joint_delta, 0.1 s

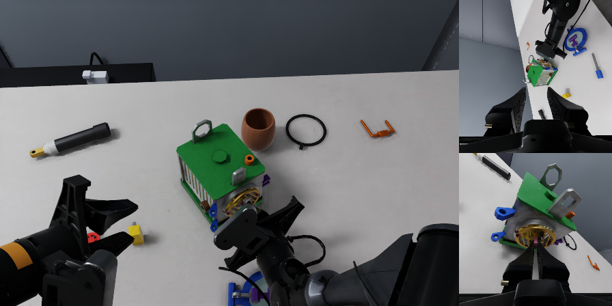R joints 63 114 -38 50 -51 -49, 333 -44 65, 87 22 -43, 44 -75 50, 6. L joints -34 51 -43 -27 38 111, 217 134 268, 60 -59 -54, -51 24 -83, 40. Camera -8 16 719, 59 -4 -81, -6 -100 0

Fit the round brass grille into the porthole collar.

R499503497499500499494 L500500500500500500501
